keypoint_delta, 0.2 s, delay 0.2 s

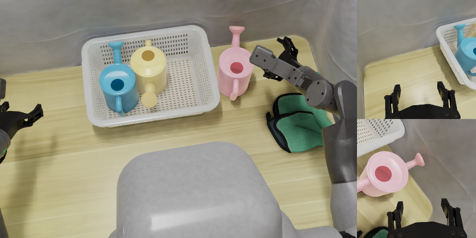R 243 977 599, -27 58 77, 42 -65 64, 72. L -371 958 444, 7 60 80, 100 -1 -8, 72. Camera 1151, 0 92 40, 100 0 0

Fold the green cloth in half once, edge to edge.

R539539496565544448509554477
